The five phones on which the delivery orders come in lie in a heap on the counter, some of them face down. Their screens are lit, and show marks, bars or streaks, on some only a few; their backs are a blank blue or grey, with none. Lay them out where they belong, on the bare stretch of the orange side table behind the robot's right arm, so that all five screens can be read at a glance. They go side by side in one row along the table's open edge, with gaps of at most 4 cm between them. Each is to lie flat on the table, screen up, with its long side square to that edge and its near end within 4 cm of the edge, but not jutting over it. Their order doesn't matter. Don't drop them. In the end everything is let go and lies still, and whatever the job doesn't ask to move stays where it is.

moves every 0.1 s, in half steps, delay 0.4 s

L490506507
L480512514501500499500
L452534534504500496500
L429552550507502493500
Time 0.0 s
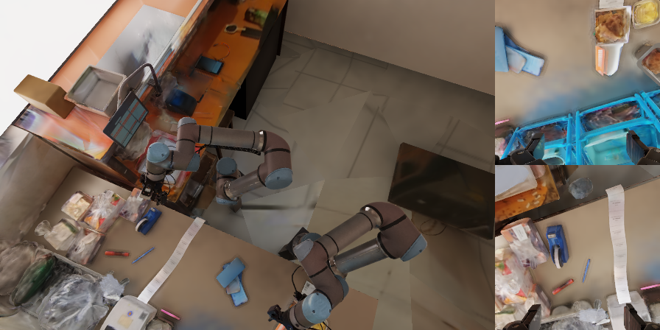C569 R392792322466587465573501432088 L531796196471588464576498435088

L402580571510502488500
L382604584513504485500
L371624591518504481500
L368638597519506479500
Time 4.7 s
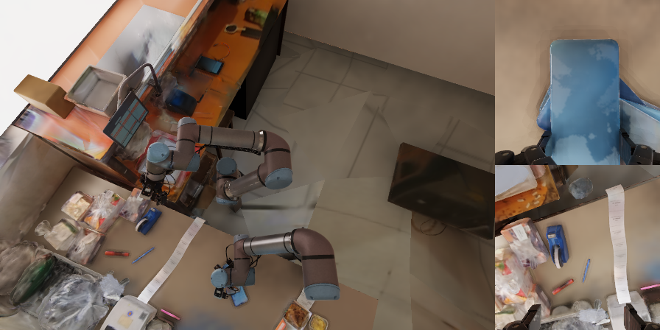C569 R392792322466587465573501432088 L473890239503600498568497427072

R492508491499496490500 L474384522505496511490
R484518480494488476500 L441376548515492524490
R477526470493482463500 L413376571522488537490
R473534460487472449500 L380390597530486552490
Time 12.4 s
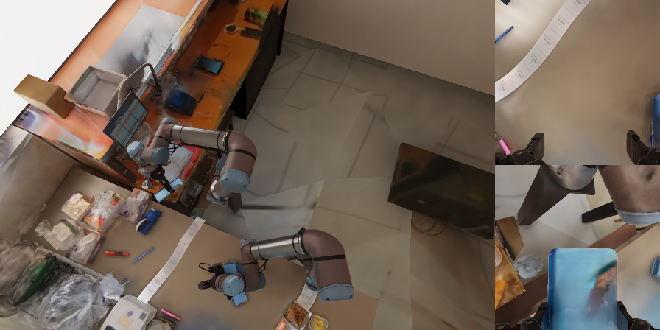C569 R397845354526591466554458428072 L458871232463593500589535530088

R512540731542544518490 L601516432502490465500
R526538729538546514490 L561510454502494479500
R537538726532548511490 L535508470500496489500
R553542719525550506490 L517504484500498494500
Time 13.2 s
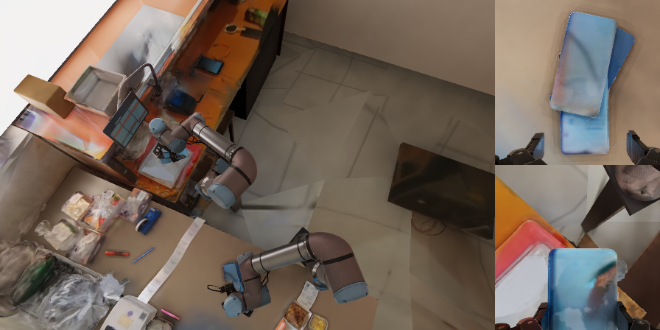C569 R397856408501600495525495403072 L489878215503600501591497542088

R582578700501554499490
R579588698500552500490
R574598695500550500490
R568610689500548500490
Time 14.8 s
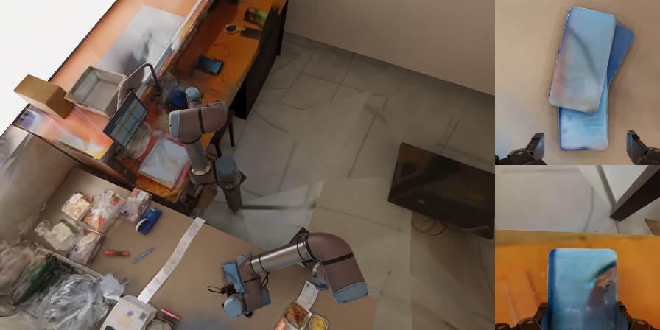C569 R421895482500600500461500408072 L489878214503600501590497543088

hold
hold
hold
hold
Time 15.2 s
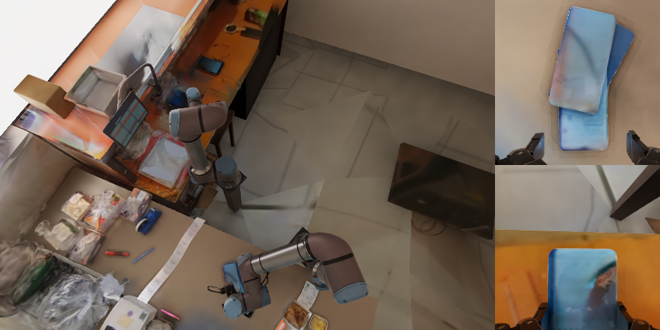C569 R421895483500600500461500408072 L489878214503600501590497543088

hold
R502510496 L503486500500502500500
R503520494 L506474500500506500500
R504538493500502497490 L523436498500516500500
R507556490 L537402495500524500500
R507560493 L568370491501538501500
R506558495 L595350484500548503500
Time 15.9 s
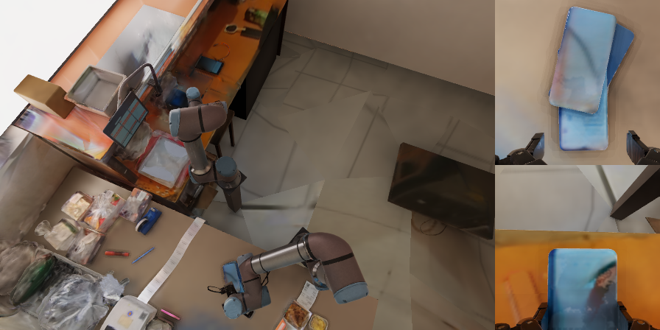C569 R421896483500600500460500408072 L489877215503600501591497542088

R503546494 L628346481500560503500
R502534496 L652348478500568503500
R502522496 L673360474500574503500
R500514497 L687372474500576503500
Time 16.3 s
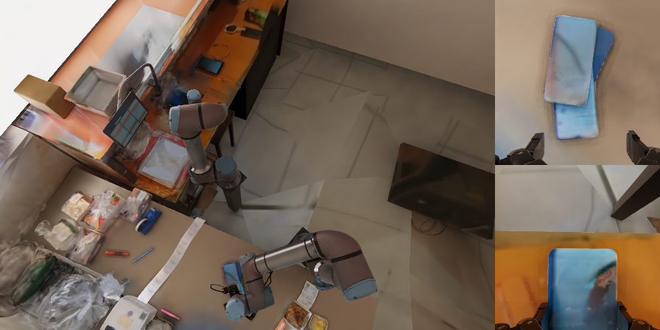C569 R422902482501600500460500408072 L494865214503600501595497531088

R500508497499502499516 L699384472500576503500
R500504497499502499516 L705394472500574503500
R500502497499500499516 L697408473500564503500
R500502500500500500516 L687418477500556503500
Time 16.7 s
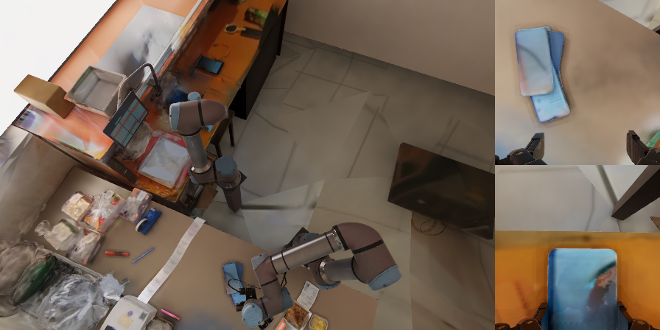C569 R422905482501600500460500409072 L513848211502600500600498503088

R500500500500500500511 L639442484500540503500
L592462490501524501500
L553478494500514500500
L526490498500506500500
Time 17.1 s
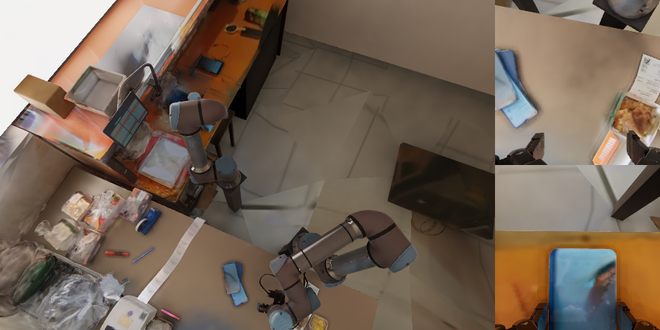C569 R422906482501600499459500409088 L539834207500600500596500472088

L513494499
L507496499
L504498499
hold
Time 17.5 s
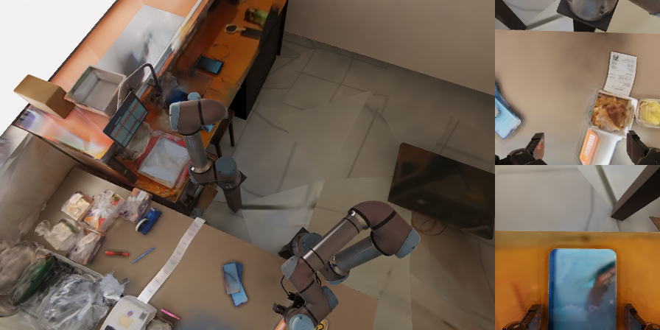C569 R422906482501600499459500409088 L547831207500600500593500464088

hold
hold
hold
R501492499 L510496499500502500500
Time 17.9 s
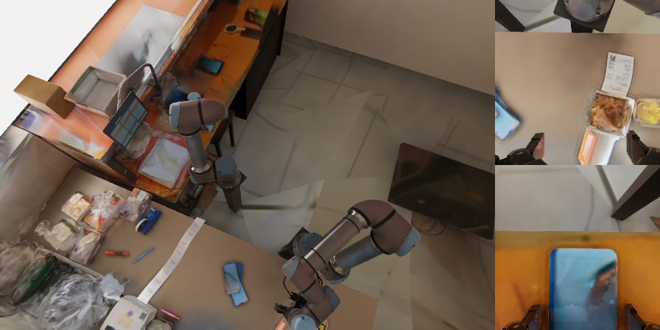C569 R422906482501600500459500409088 L548830206500600500593500464088

R501482499 L524492496500506500500
R497450491500498500500 L523492498
R496422484500496500500 L520492498
R486384461500490500500 L511496498
R475356441500484500500 L507498499
R460344408500478500500
R447340382500472500500
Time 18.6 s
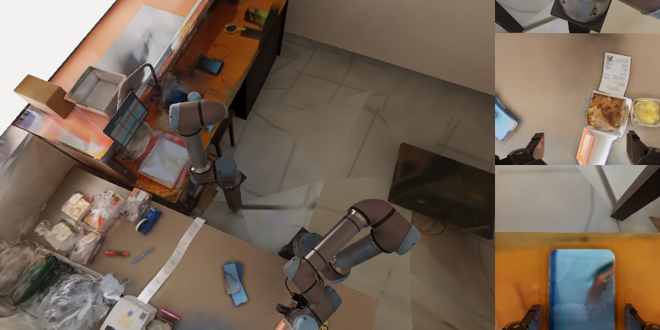C569 R422901481501600500459500409088 L551830206500600500592500462088

R433352354500468500500
R424364335499466499500
R419382318499462499500
R416396307499460499500
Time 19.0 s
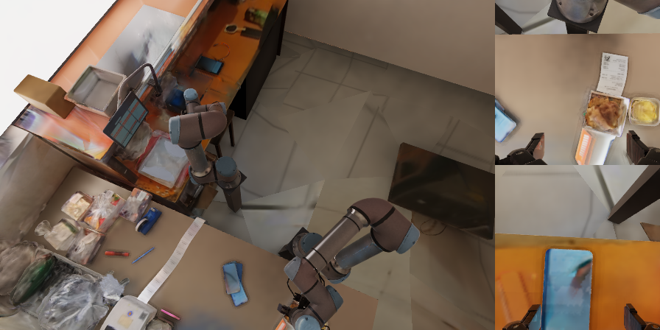C569 R419886474501600500465500406088 L551829206500600500592500461088

R418410297499458499500
R423418290500456500500
R428428284500454500500
R433434280500452500500
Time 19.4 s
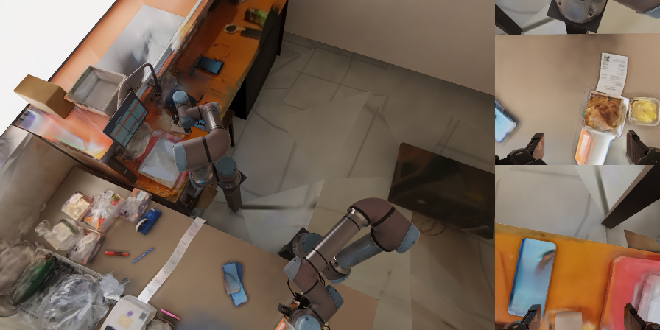C569 R409869454501600500480500402088 L551829206500600500592500461088

R440442276500450500500
R446446273500448500500
R454450274500446500500
R461452270500446500500
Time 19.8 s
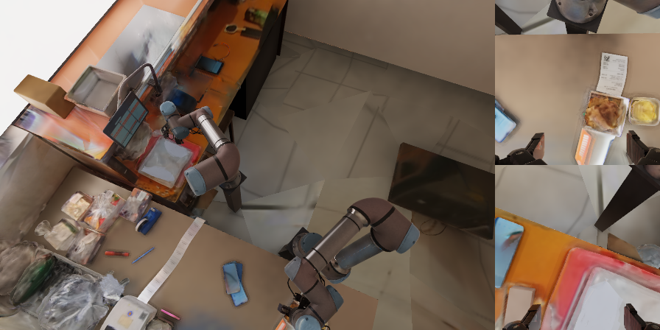C569 R399860429501600500498500400088 L551829206500600500592500461088

R473456267500444500500
R480458266500444500500
R493462265500442500500
R503466264500442500500
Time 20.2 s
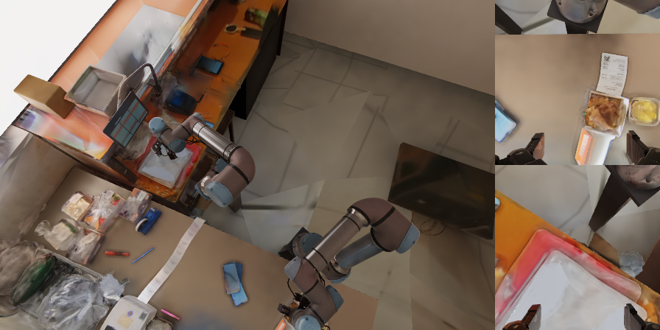C569 R393853402501600500520500402088 L551829206500600500592500461088

R514470264500442500500
R525474264499442499500
R537476265499442499500
R546480266499440499500
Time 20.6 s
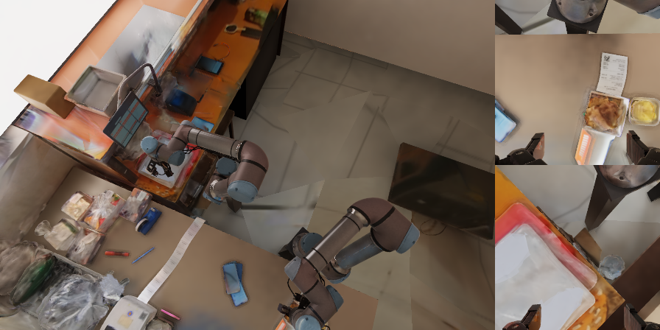C569 R390849374501600501542500409088 L551829206500600500592500461088

R560482270500440500500
R570486271500440500500
R582490275500442500500
R590494278500442500500
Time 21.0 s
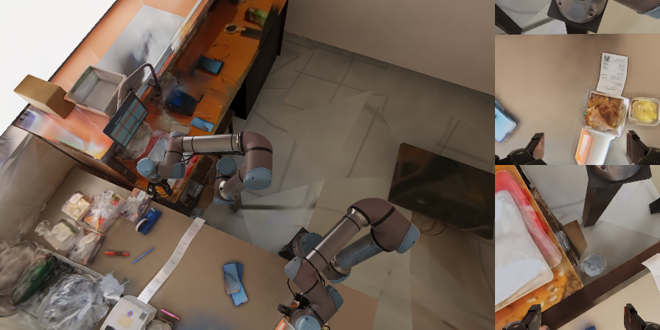C569 R393846346501600501563500422088 L551829206500600500592500461088

R603500282500444500500
R612502287500444500500
R622508294500444500500
R630512297500444500500
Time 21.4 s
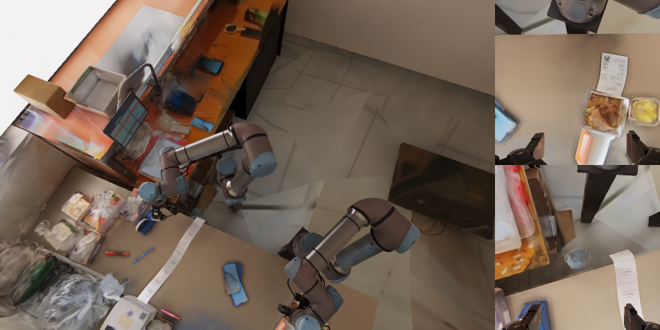C569 R401844319501600501580500440088 L551829206500600500592500461088

R639518303500446500500
R644524309499448499500
R653532315497450500500
R658536321496452498500
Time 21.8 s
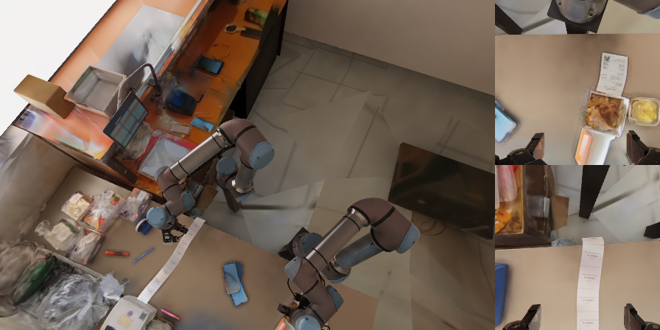C569 R416845291501600501593500463088 L551829206500600500592500461088

R663546329496454498500
R669552335494454497500
R671564344496456496500
R674572349496458496500
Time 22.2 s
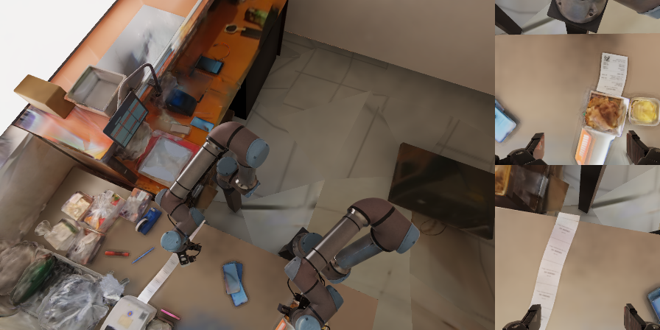C569 R431847271501600500598499481088 L551829206500600500592500461088

R672588359497462497500
R671600366497464497500
R656608380497468497500
R643614395497472497500
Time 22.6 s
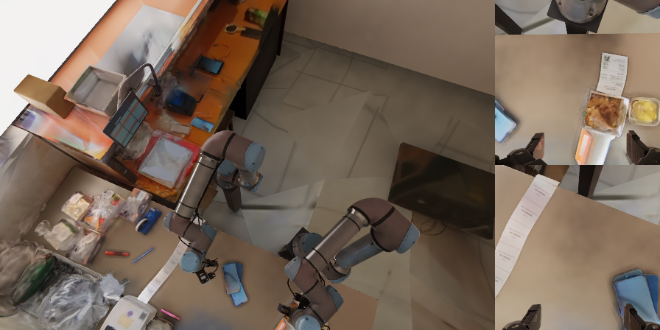C569 R451854251502600499600498500088 L551829206500600500592500461088

R611598420499478499500
R584582440499484499500
R555556462499490499500
R533536477500494500500
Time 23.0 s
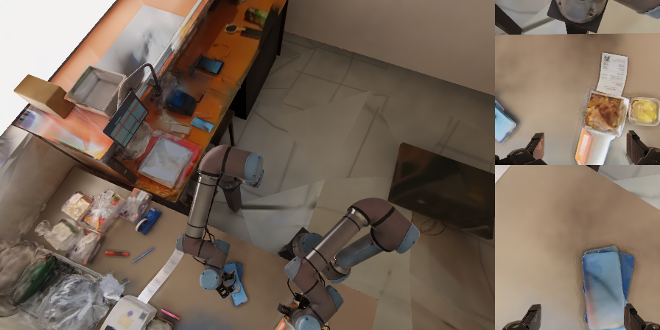C569 R472867234504600498599497516088 L551829206500600500592500461088

R519520488
R510510493
R504506496
R501504499
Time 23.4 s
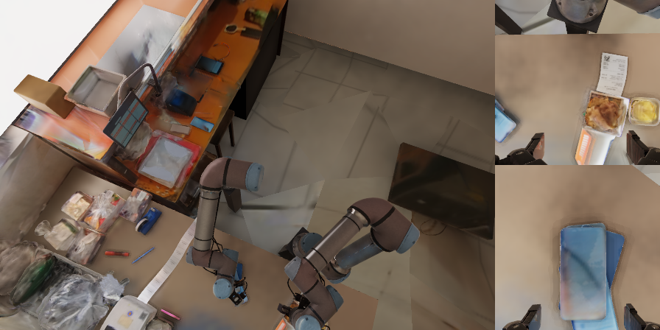C569 R480874229504600497598496521088 L551829206500600500592500461088

hold
hold
hold
hold
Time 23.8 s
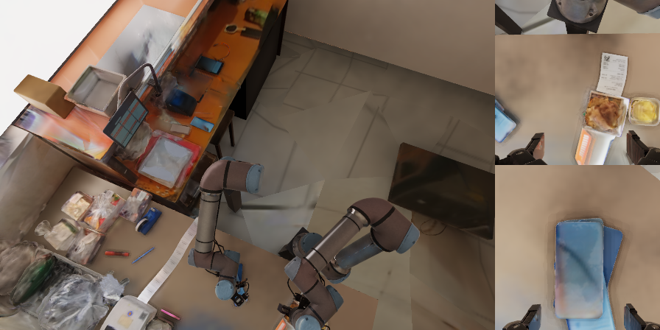C569 R481876228504600498598496522088 L551829206500600500592500461088

hold
R498506507
R495514515
R492538532
R489560546503500500500
R489572544
R490582539
R495576527
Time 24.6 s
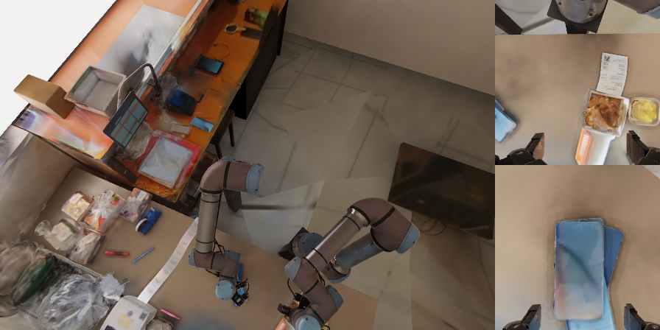C569 R481877229504600498598496522088 L551829206500600500592500461088

R498568518
R500550511
R498536507
R498522504
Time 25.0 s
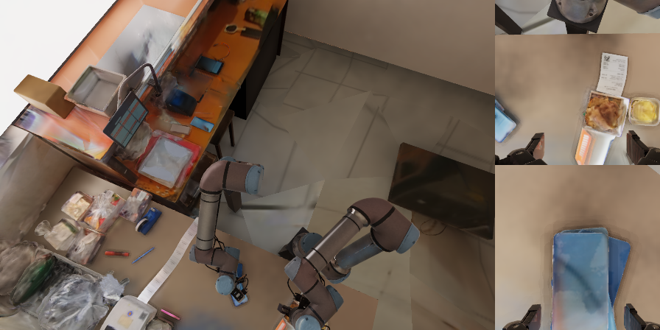C569 R480886234504600499598496522088 L551829206500600500592500461088

R500514503
R500508503501500501465
R500504503501500501465
R500502503500500500465
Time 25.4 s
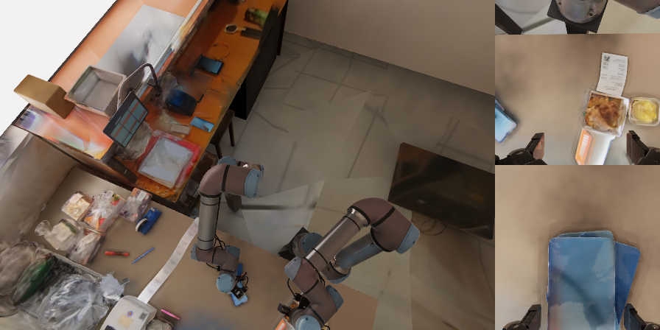C569 R480891235504600499598496521088 L551829206500600500592500461088

hold
R499502501500502500478
R499502501500502500481
R500500503500500500481
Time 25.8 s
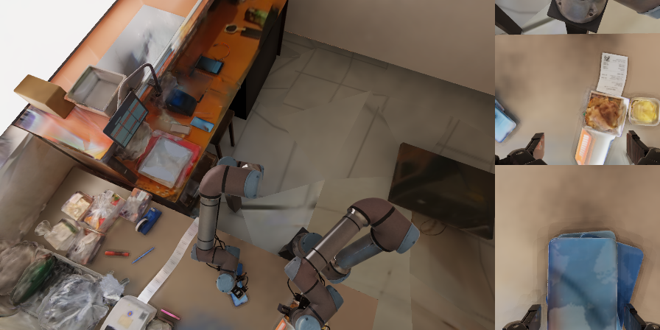C569 R479892235504600499598497521075 L551829206500600500592500461088

R500500503500500500481
R500496503
R500490503
R496466504
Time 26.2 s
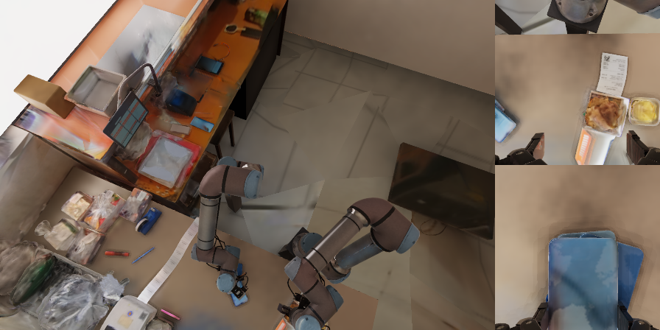C569 R479892235504600499598497521073 L551829206500600500592500461088

R491442505500502500490
R474406516500506500490
R454378527500510500490
R424362550500516500490
R398352569500520503490
R374358588500524503490
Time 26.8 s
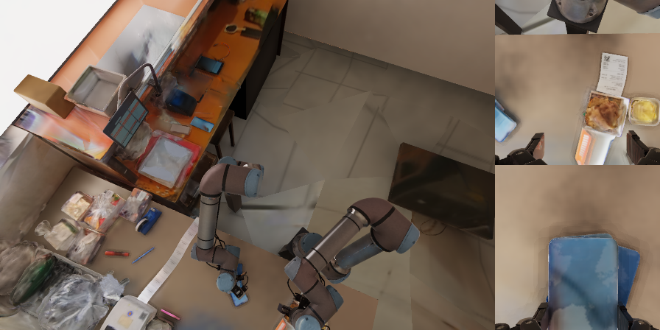C569 R479888236504600499598497521073 L551829206500600500592500461088

R358366606500528503490
R347382620500532503490
R342394630501534501490
R338408640501536501490
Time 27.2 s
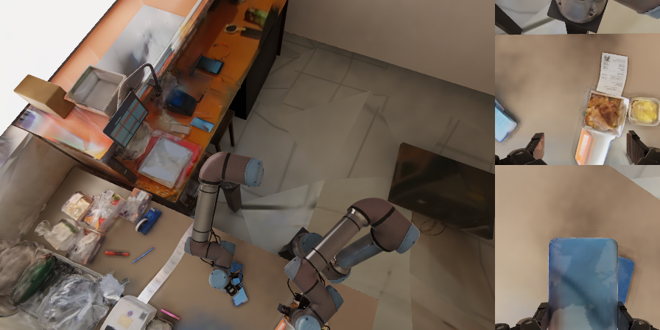C569 R469872242503600499599497514073 L551829206500600500592500461088

R339420647503538503490
R340432657503540503490
R342440662503542503490
R348450671501544501490
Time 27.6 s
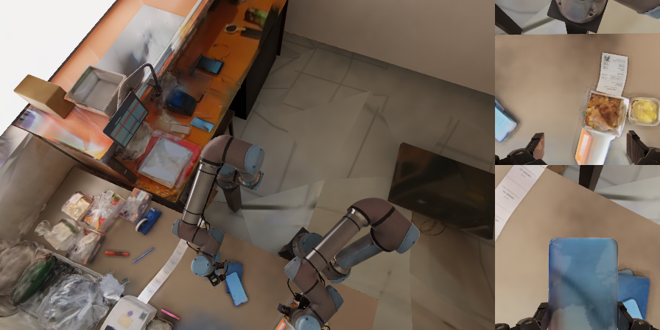C569 R451858256502600499600498501073 L551829206500600500592500461088

R353456677501546501490
R360464684501548501490
R367472689501548501490
R377478696501550501490
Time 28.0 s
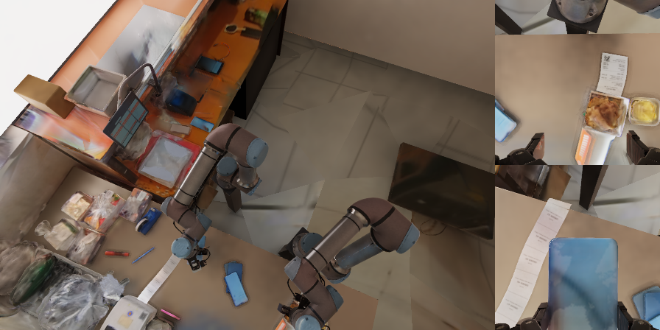C569 R431850274501600500599499484073 L551829206500600500592500461088

R385484702500550500490
R396490708500552500490
R406494712500552500490
R419500717500554500490
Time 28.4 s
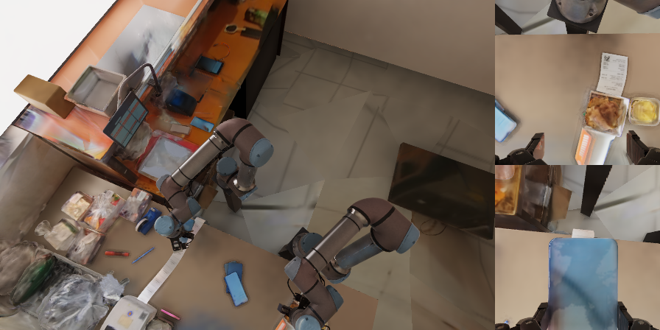C569 R414846296500600500593500465073 L551829206500600500592500461088

R429504721500554500490
R441508726500554500490
R451510728500554500490
R464514730500554500490
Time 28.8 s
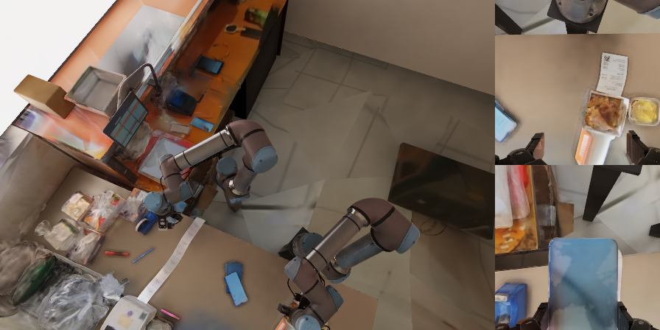C569 R401845321500600500584500445073 L551829206500600500592500461088

R473518731500556500490
R485522732500556500490
R496524732500556500490
R507528732500554500490
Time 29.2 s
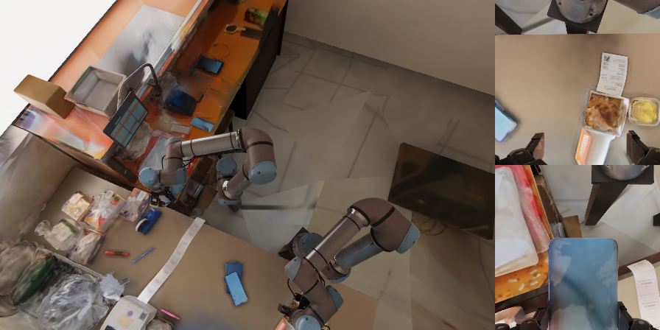C569 R393846352500600500567500426073 L551829206500600500592500461088

R515528731501554501490
R526532731501554501490
R533534730501554501490
R543536729500552500490
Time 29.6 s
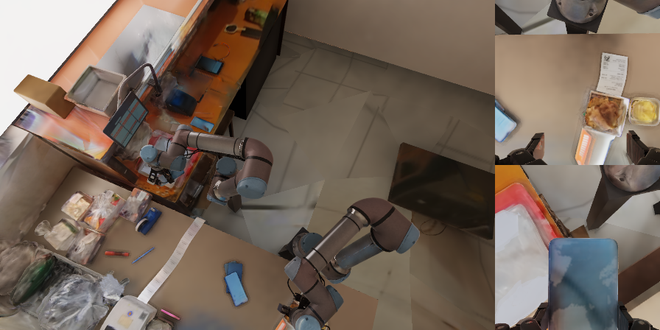C569 R391849376501600500550500414073 L551829206500600500592500461088

R550540725500552500490
R557542724500550500490
R564544723500550500490
R570548720500548500490
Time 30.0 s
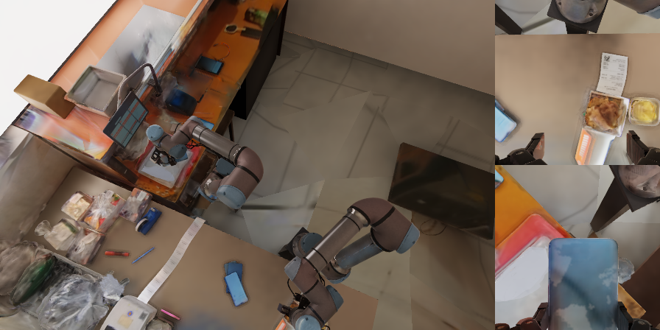C569 R394853403500600500530500405073 L551829206500600500592500461088

R574550719500548500490
R579552717501546501490
R583556713501544501490
R586562710501542501490
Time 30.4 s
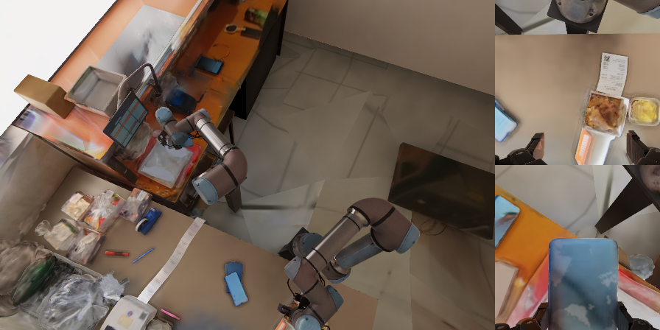C569 R400858430500600500509500400073 L551829206500600500592500461088

R589568708500542500490
R590578704500540500490
R590586701500538500490
R586600693500536500490
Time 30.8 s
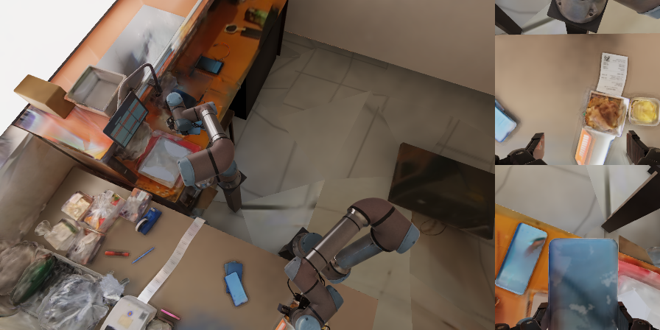C569 R409865456500600500490500401073 L551829206500600500592500461088

R584612688500534500490
R573620668500530500490
R561624649500526500490
R545608614501520501490
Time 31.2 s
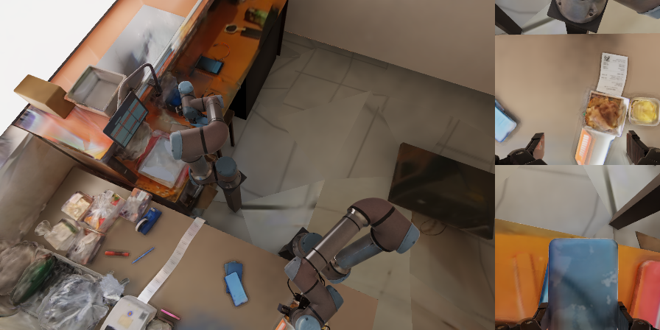C569 R420874480500600500474500403073 L551829206500600500592500461088

R532590583501514501490
R520560553501510501490
R510536531
R505518517
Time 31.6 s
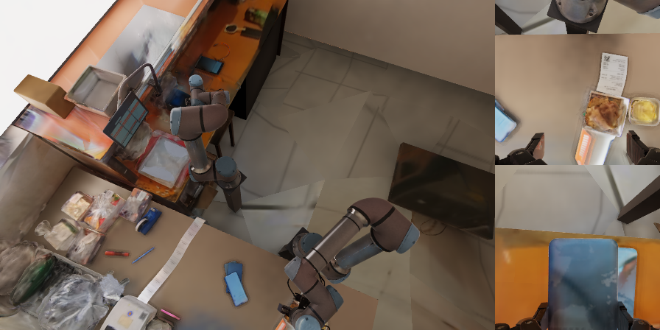C569 R428888499500600499462499407073 L551829206500600500592500461088

R502508511
R501502507
R501500504
hold
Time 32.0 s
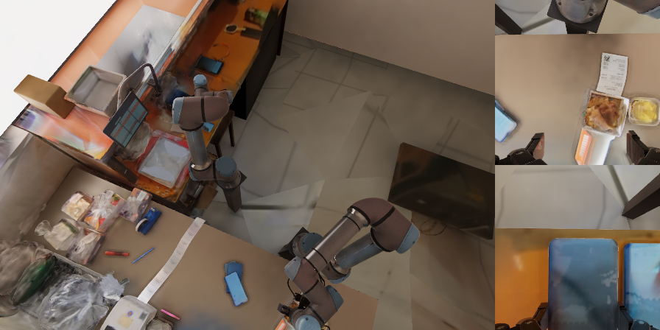C569 R430896505500600500459500409073 L551829206500600500592500461088

hold
hold
hold
R499508499
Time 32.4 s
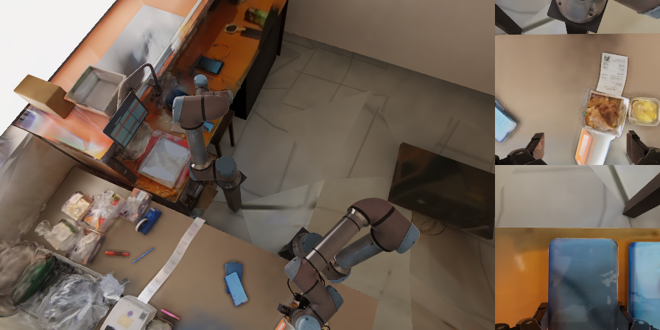C569 R430896506500600500458500409073 L551829206500600500592500461088

R499516499500498497490
R497534500
R496550498
R497554497
R497554497
R499542496
R499532496
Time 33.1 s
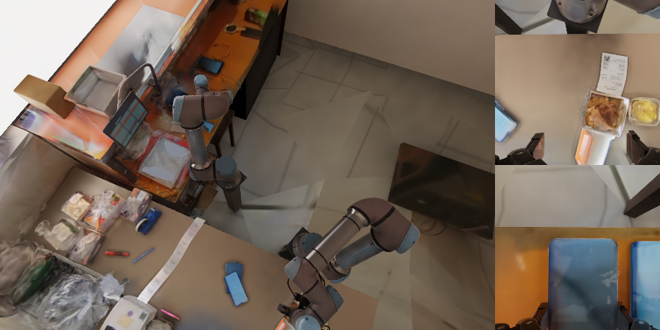C569 R430898507500600500459500409073 L551829206500600500592500461088

R500520497
R500514497
R500508497499500499516
R500506497499500499516
